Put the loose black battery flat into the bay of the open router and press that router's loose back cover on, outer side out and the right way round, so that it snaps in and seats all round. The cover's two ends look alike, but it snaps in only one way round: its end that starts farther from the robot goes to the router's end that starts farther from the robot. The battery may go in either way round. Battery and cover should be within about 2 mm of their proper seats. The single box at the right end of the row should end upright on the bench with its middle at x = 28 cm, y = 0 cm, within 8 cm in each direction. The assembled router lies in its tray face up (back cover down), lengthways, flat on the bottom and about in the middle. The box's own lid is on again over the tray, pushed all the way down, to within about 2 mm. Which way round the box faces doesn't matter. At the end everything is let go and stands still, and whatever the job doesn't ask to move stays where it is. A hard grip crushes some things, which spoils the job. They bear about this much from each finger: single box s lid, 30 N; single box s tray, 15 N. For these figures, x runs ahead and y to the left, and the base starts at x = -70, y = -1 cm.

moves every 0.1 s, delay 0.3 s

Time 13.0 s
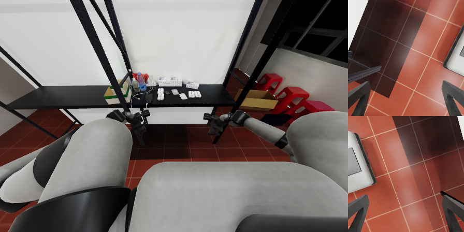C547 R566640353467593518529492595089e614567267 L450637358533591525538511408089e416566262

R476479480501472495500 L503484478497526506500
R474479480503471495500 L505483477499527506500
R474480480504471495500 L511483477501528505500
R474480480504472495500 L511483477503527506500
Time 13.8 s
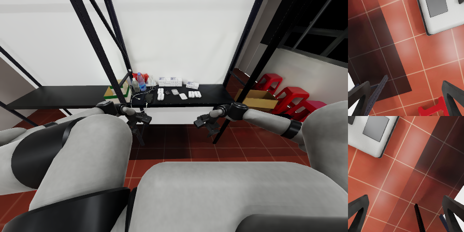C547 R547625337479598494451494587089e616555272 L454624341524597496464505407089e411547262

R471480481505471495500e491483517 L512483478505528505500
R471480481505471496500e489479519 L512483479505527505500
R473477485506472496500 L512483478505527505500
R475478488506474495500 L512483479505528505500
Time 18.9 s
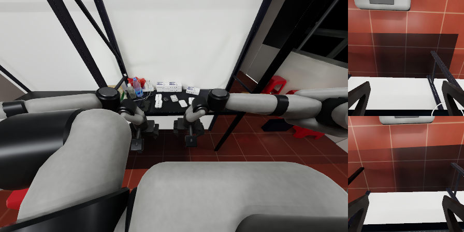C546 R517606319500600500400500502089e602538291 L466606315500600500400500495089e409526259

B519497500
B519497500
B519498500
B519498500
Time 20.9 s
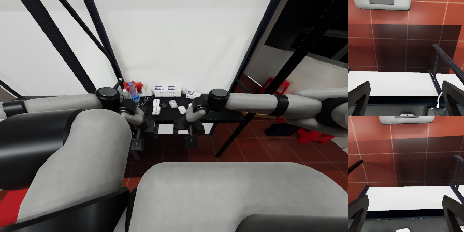C546 R515608318500600500400500503089e600539290 L464608315500600500400500496089e407528259

B519498500
B519497500
B519497500
B519497500
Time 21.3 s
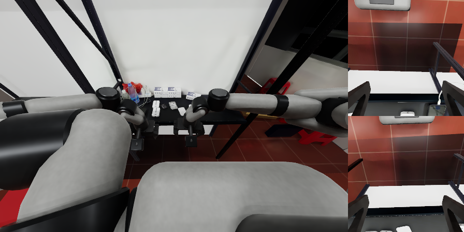C546 R517608318500600500400500503089e602540289 L466609315500600500400500496089e408528259

B519497500
B519497500
B518497500
B518497500
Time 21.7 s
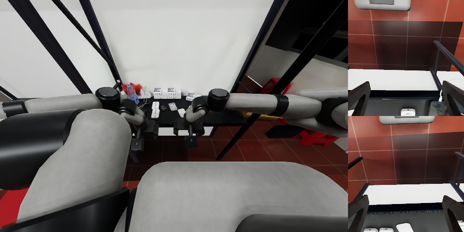C546 R516608319500600500400500503089e601539291 L465608315500600500400500495089e408528259

B518497500
B519497500
B519497500
B519497500
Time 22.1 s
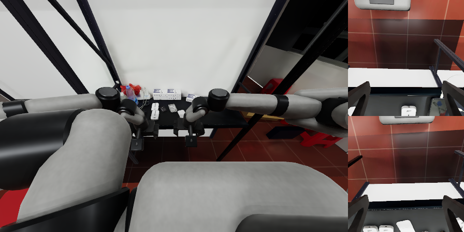C546 R520608316500600500400500504089e605539287 L469608313500600500400500496089e411528257

B519497500
B519497500
B519497500
B519497500
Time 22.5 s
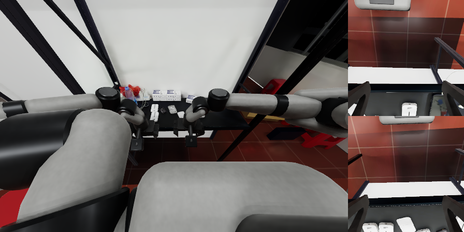C546 R516608319500600500400500503089e601540291 L465608316500600500400500496089e407528260

B518497500
B518497500
B518497500
B519497500
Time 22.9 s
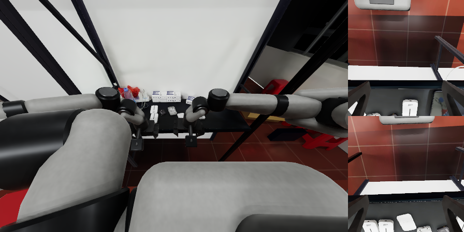C545 R520603320500600500400500503089e605534292 L470603317500600500400500496089e412523261

B519497500
B519498500
B519498500
B519498500
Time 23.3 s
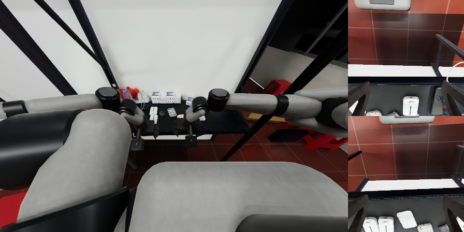C546 R519611320500600500400500502089e604543293 L468612317500600500400500495089e411531260

B519497500
B518497500
B518497500
B518497500
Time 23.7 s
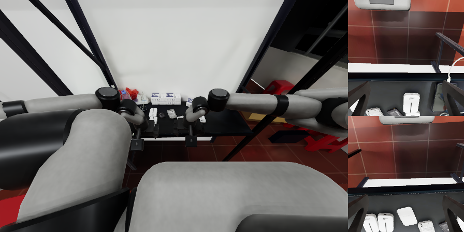C546 R514606314500600500400500503089e599538286 L463607311500600500400500495089e406526254

B519497500
B519497500
B519497500
B519497500
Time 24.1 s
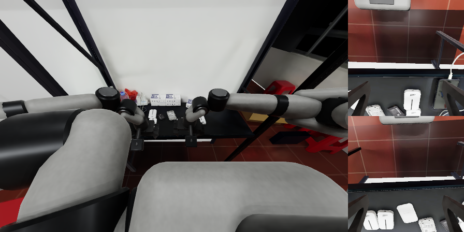C546 R517607318500600500400500502089e602538291 L466607315500600500400500495089e409527258

B519497500
B519497500
B519497500
B519497500
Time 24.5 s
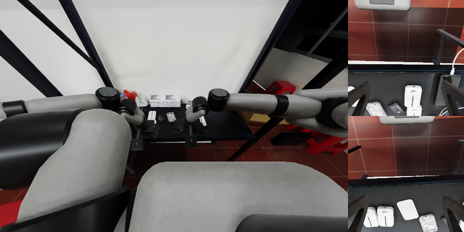C546 R517609320500600500400500503089e601541291 L466609317500600500400500496089e408529261

B518497500
B518497500
B518497500
B519497500
